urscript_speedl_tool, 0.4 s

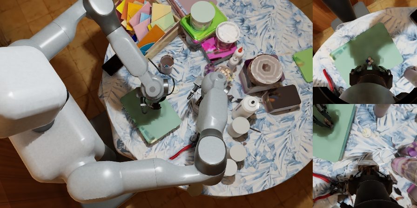R 219 1334 372, 0 100 0, 62 0 79, 15. L -4 1323 368, 0 100 0, -7 0 100, 20. Camera 1393, 0 96 27, 100 0 0

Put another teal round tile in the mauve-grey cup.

speedl(in_tool([0.001, -0.001, -0.090, 0.00, 0.00, 0.00]), a=5) # right
rq_move(210) # right
speedl(in_tool([0.006, 0.001, 0.003, 0.01, 0.00, 0.01]), a=5) # left
rq_move(237) # left
